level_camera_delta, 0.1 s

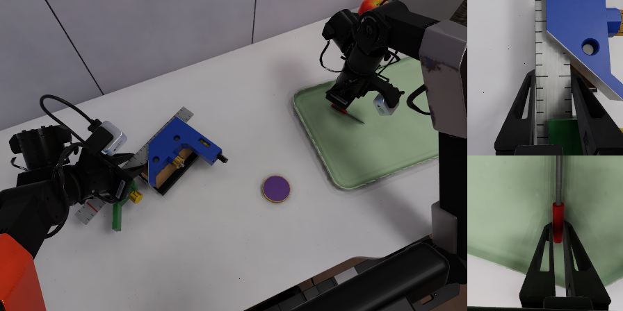R 246 668 433, -1 100 1, -64 0 -77, 9. L -193 606 261, 45 69 56, 78 0 -62, 30. Camera 687, 0 91 41, 100 0 0

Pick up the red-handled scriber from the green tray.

R500500500500500500491 L500500500500500500470
